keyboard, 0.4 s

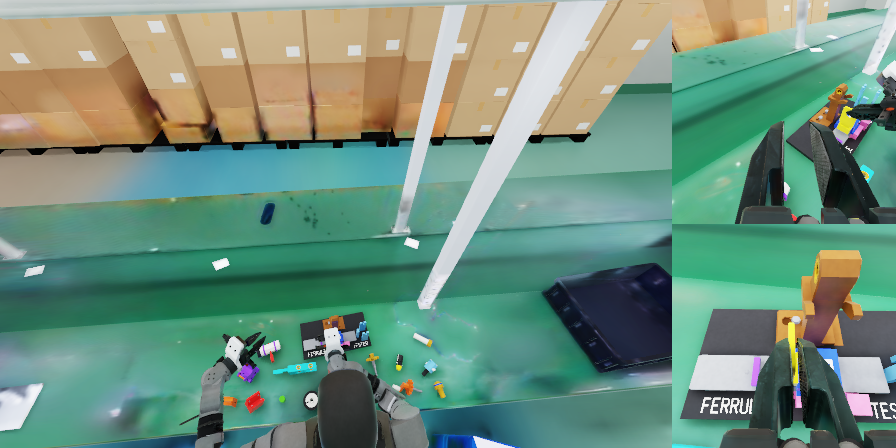R -36 1038 369, -17 52 84, 98 0 20, 4. L -252 895 313, 58 23 78, 80 0 -60, 17. Camera 1129, -1 75 66, 100 1 0

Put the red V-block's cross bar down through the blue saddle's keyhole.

R> d1 r8 w1 x4 L> x1
